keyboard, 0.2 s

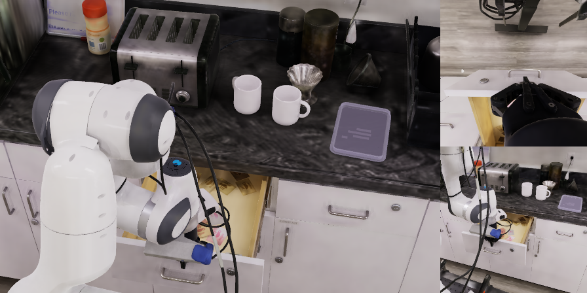R -89 1258 936, 1 100 2, -98 0 20, 0. Camera 1178, 0 68 73, 100 0 0

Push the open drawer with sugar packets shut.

> d5 w26 i2
